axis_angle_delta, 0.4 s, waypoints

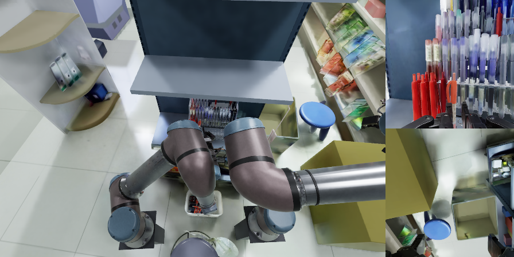R 243 -661 432, 43 -21 -88, 42 91 -1, 87. L 502 -37 99, 98 11 -15, 11 -99 -4, 16. Camera -102 23 998, 57 -1 -82, -4 -100 -2

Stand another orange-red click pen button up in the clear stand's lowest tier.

right position: 0.0 0.0 0.0
left position: -9.6 -4.5 2.5; rotation: -0.06 0.59 -0.81 17.9; gripper: 1.5
